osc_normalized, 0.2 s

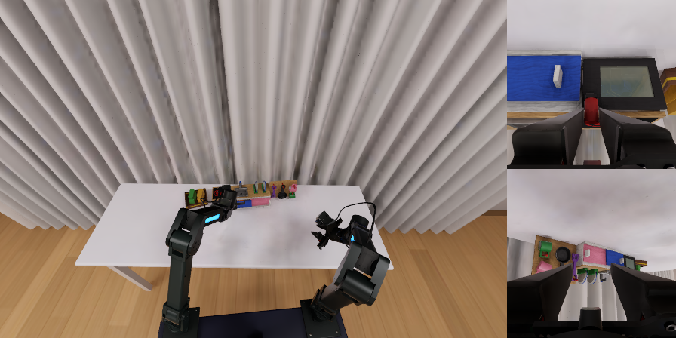R 296 -309 153, 57 49 -66, -66 76 0, 42. L 508 92 95, 71 3 -71, -4 100 0, 15. Camera -112 -5 1016, 68 -4 -73, -6 -100 0

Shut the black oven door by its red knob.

[0.000, 0.000, 0.000, 0.000, 0.000, 0.000, -0.03, 0.007, 0.000, 0.000, 0.000, 0.000, 0.000, 0.36]
